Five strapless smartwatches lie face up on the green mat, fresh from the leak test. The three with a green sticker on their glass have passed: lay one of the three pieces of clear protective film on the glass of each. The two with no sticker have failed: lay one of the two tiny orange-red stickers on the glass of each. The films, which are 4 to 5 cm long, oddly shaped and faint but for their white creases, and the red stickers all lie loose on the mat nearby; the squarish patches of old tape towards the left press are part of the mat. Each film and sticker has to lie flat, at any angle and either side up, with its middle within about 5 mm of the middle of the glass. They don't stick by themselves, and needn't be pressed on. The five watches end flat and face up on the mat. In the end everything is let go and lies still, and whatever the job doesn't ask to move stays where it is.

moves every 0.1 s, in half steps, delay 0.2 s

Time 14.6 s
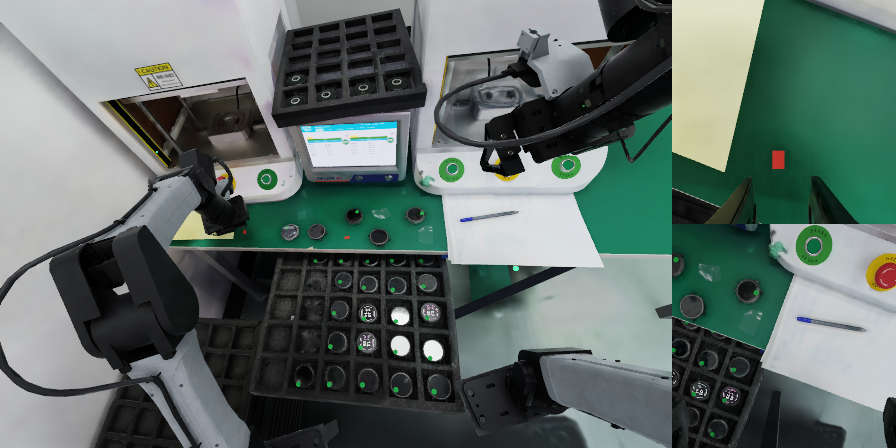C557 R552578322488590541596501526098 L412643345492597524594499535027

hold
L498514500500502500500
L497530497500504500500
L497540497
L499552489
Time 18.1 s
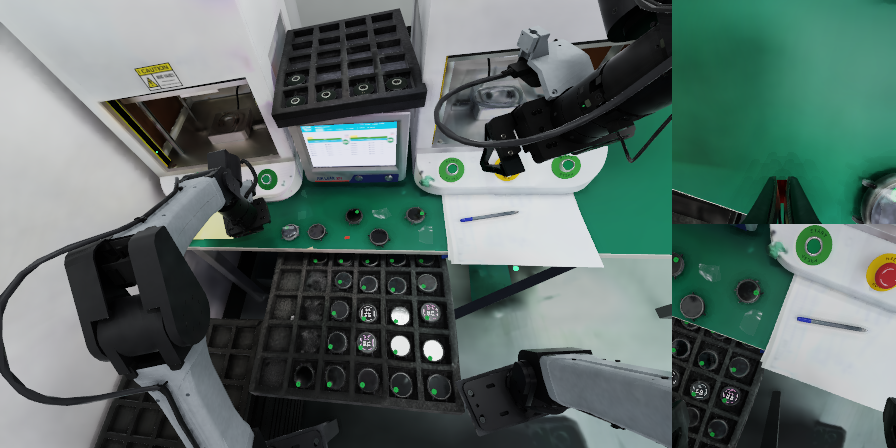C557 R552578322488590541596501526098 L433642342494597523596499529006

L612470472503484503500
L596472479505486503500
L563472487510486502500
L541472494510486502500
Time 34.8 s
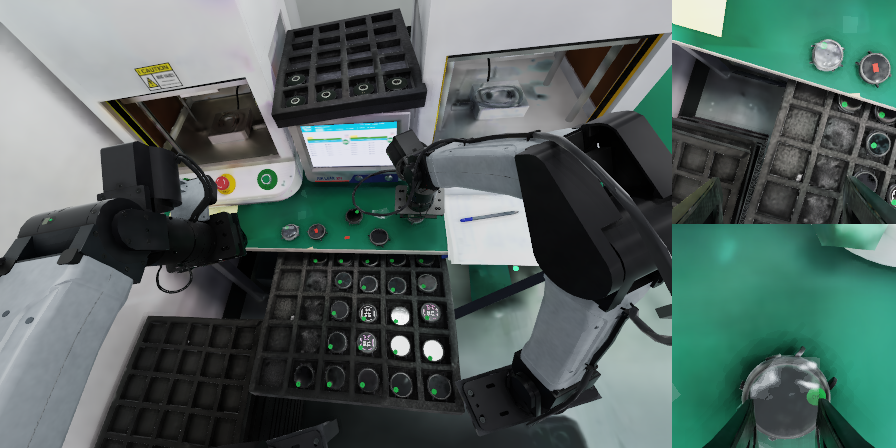C557 R527648346504596528599500485033 L435598307491590543597499523060

hold
hold
hold
R500488500
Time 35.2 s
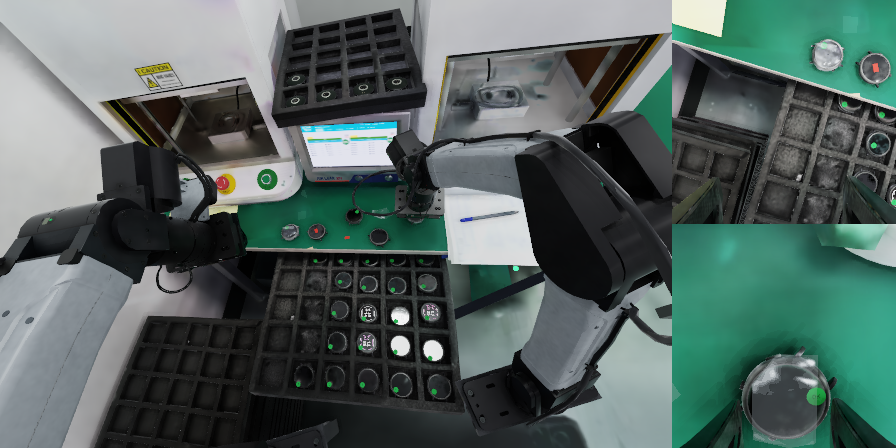C557 R527648346504596528599500485045 L435598307491590543597499523060

R500476500
R500464500
R500450502
R494446507502482500500
R492448506503462503500
R483450510503430503500
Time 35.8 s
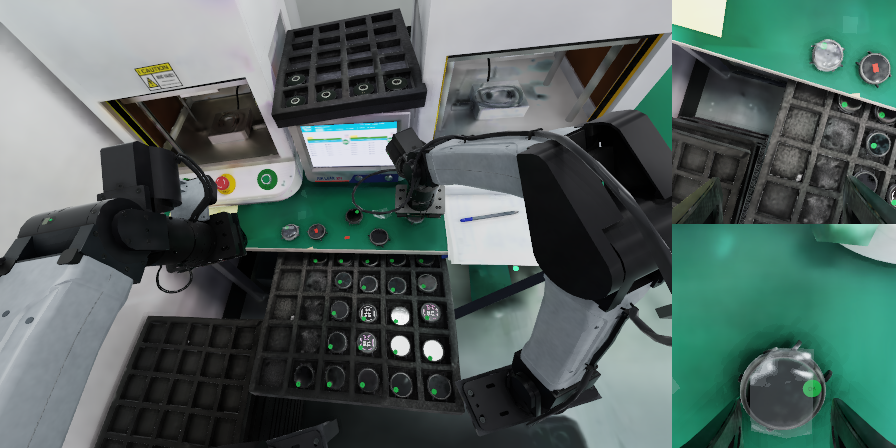C557 R527646345505597526599498486045 L435598307491590543597499523060

R476454513503408503500
R467458517505390503500
R459462517505380505500
R455470516505374505505
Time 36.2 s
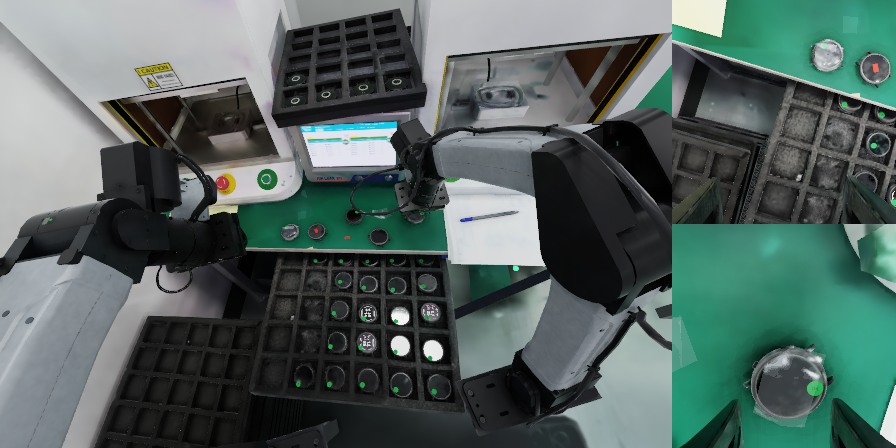C557 R525642347496597525597499523045 L435598307491590543597499523060

R453480513503372505505
R455496505499372504505
R456506495496372501500
R459508490495372503500
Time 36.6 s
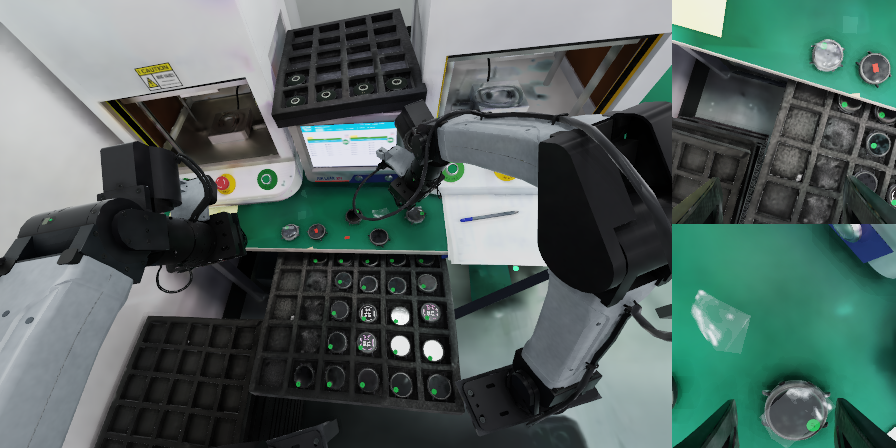C557 R520638351482596522573498568050 L435598307491590543597499523060

R460506488495372503500
R465506483493384504500
R470506480493396504500
R460524502498428508500
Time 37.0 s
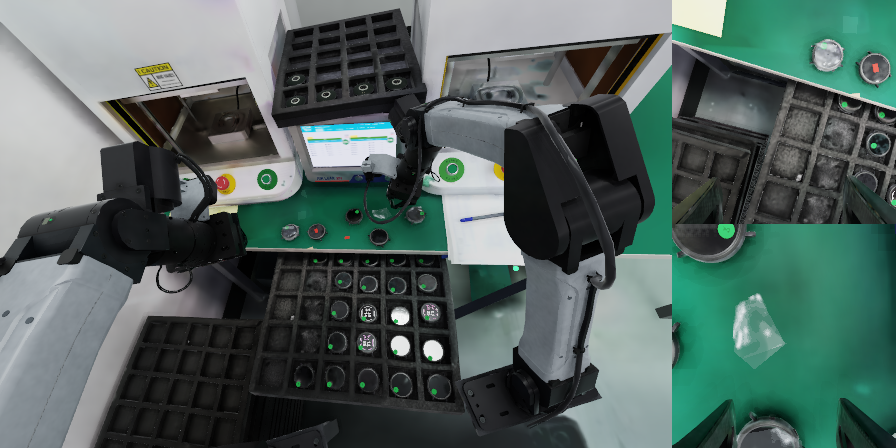C557 R515638350475597502515501599051 L435598307491590543597499523060

R448542526505456512500
R446556542511478513500
R443564548514488512500
R444564552514492512500
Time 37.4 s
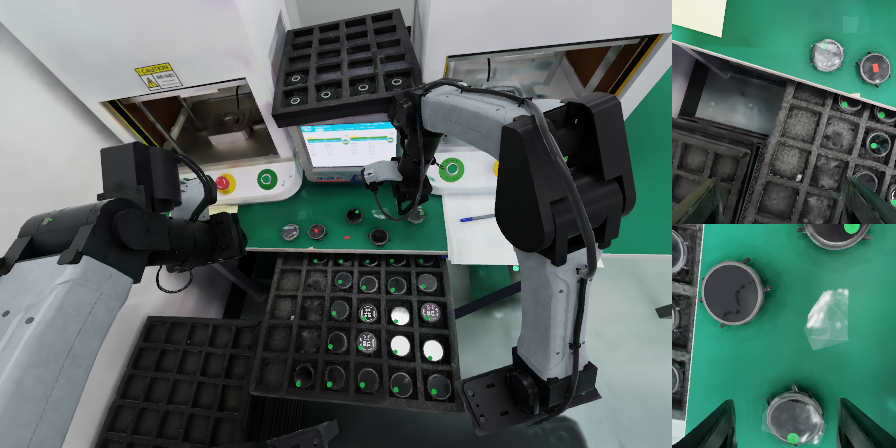C557 R515635344477597489489509599051 L435598307491590543597499523060

R444564552514492512500
R444564552514492512500
R444564550514492512500
R444564550514492512500
R444564552514492512500
R444564552514494512500
R444564552514494512500
R428582565518490517500
R411598577524488520500
R398632586525486523500
R389660598529484524500
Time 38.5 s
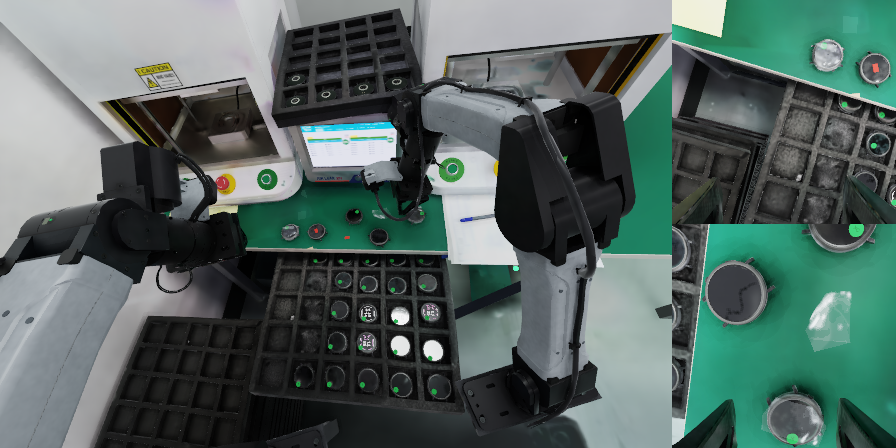C557 R515635344476596489488509599051 L435598307491590543597499523060

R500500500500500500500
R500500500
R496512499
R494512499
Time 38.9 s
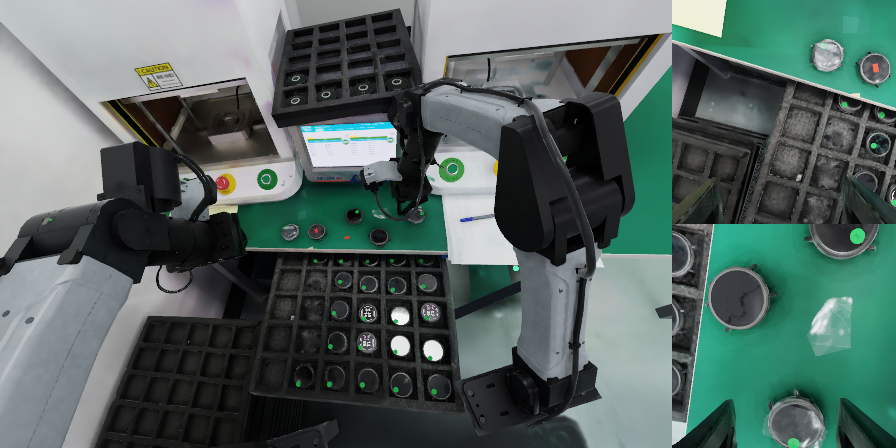C557 R515635344475596488487509599051 L435598307491590543597499523060

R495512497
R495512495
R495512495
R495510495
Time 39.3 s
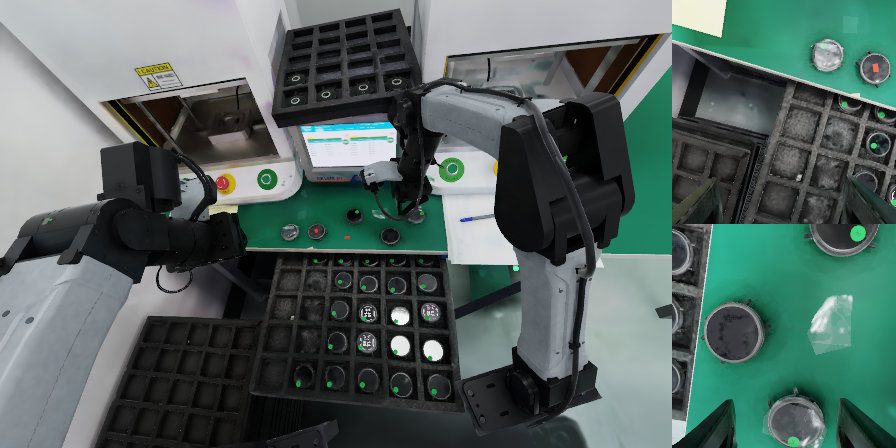C557 R515635344475596488487509599051 L435598307491590543597499523060

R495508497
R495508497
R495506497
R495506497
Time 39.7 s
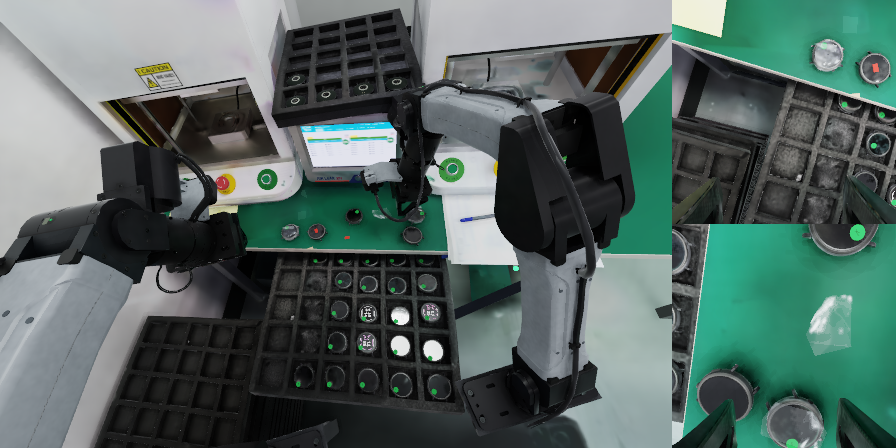C557 R515635344475596489487508599051 L435598307491590543597499523060

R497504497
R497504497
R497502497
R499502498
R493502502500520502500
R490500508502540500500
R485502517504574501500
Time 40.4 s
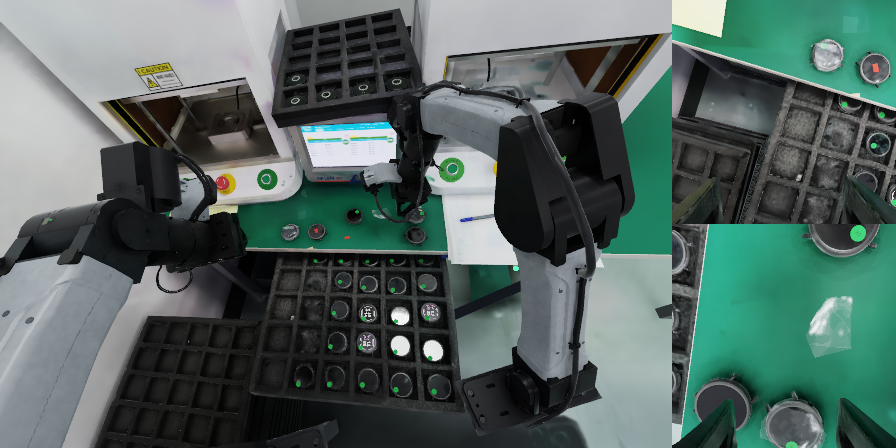C557 R514636344475596489488508599051 L435598307491590543597499523060

R485494527508602502500
R486484538514622501500
R485470550520632501500
R482468555522638501500
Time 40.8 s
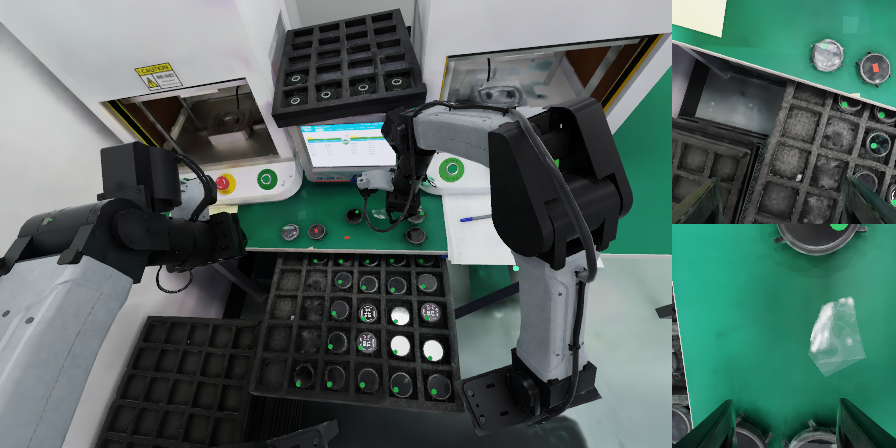C557 R512643343475597493519511598051 L435598307491590543597499523060

R486474556522642501500
R494478550520630501500
R499478545520620501500
R500480543518584502500
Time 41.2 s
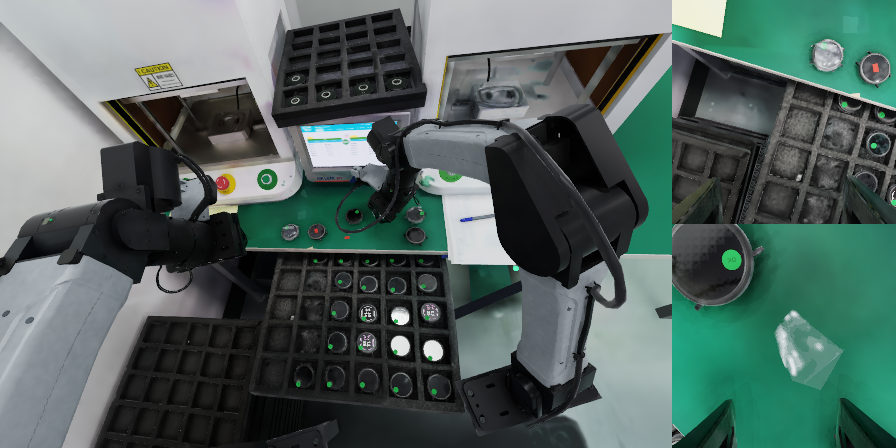C557 R507645346483598514576504565051 L435598307491590543597499523060

R499490539516556504500
R502496532512532503500
R506502524508520500500
R508500518506512500500
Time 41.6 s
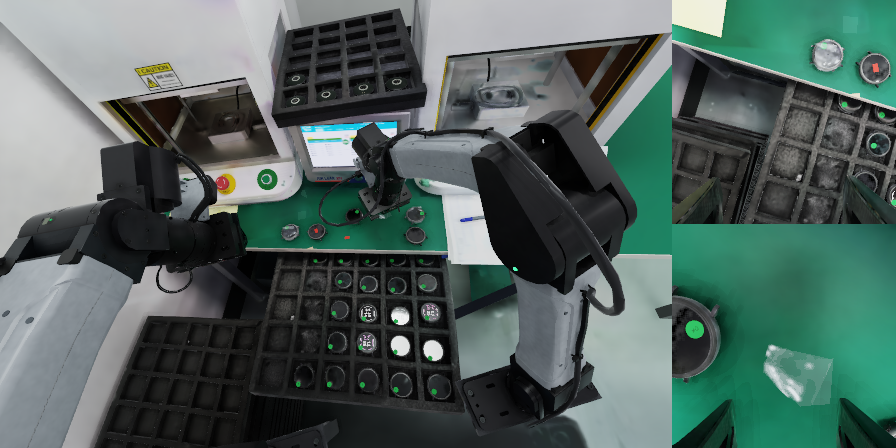C557 R505645349488597522592502540051 L435598307491590543597499523060

R509496515506508500500
R511490515506508500500
R511490513505506497500
R511490513505506497500
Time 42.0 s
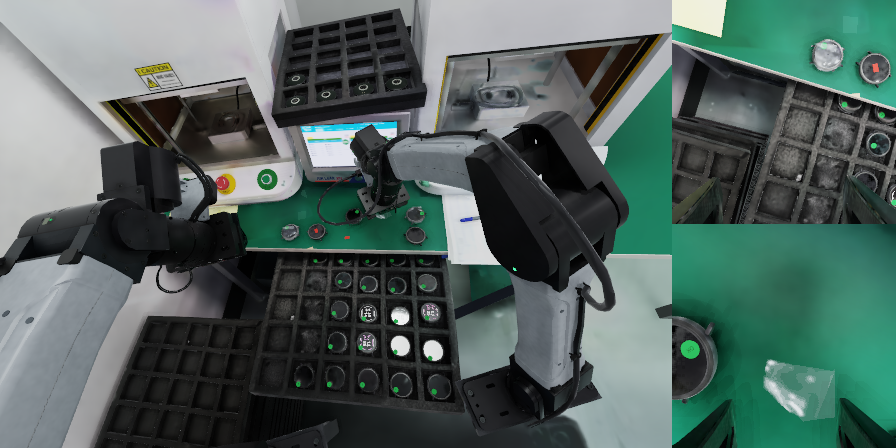C557 R504646350488596524593502536051 L435598307491590543597499523060

R511490513505506497500
R510490511504504499500
R508490510
R504490509
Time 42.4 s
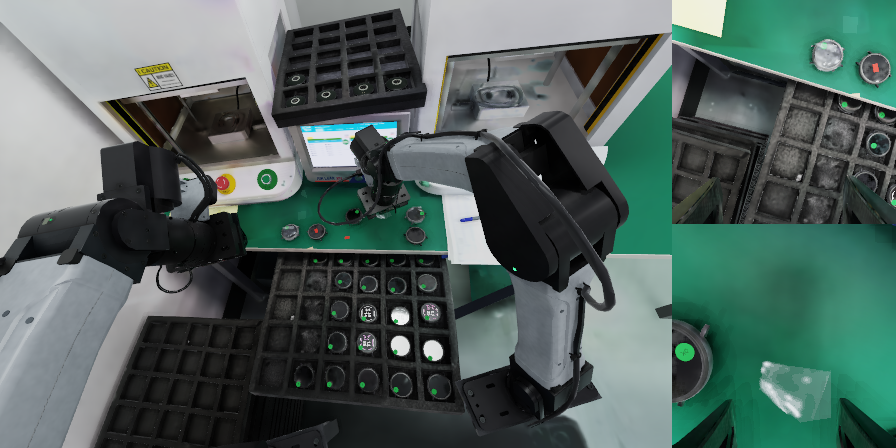C557 R505646350490596525594501535051 L435598307491590543597499523060

R502490507
R500490506
R499492506
R499492506
R499492504
R499492504
R499492504
R499492504
R499492504
R499492504
R498494501
R498494500
